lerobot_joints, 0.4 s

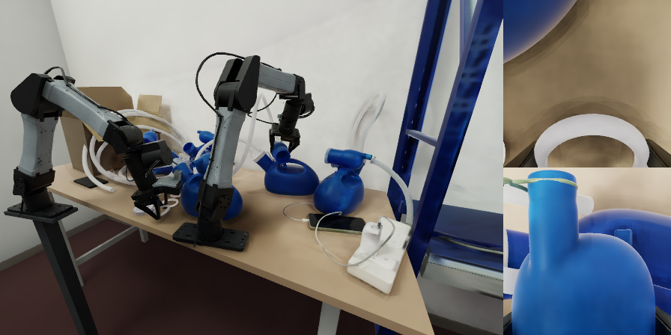R joints -30 107 100 -75 -20 -41, 359 -451 168, 28 23 -93, 24 -96 -17, 65. L joints -84 116 80 -41 -5 -7, 61 -112 27, 11 -22 -97, -97 -25 -6, 56. Camera -431 -527 369, 92 22 -33, 23 -97 0
{"right_j1.pos": -29.8, "right_j2.pos": 107.4, "right_j3.pos": 100.1, "right_j4.pos": -74.9, "right_j5.pos": -19.9, "right_j6.pos": -41.1, "right_grip.pos": 67, "left_j1.pos": -84.0, "left_j2.pos": 115.7, "left_j3.pos": 80.3, "left_j4.pos": -40.8, "left_j5.pos": -5.0, "left_j6.pos": -7.1, "left_grip.pos": 57}

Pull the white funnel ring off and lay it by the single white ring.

{"right_j1.pos": -29.8, "right_j2.pos": 107.3, "right_j3.pos": 100.2, "right_j4.pos": -75.7, "right_j5.pos": -20.5, "right_j6.pos": -41.0, "right_grip.pos": 25, "left_j1.pos": -84.0, "left_j2.pos": 115.9, "left_j3.pos": 80.3, "left_j4.pos": -41.1, "left_j5.pos": -5.0, "left_j6.pos": -7.3, "left_grip.pos": 47}
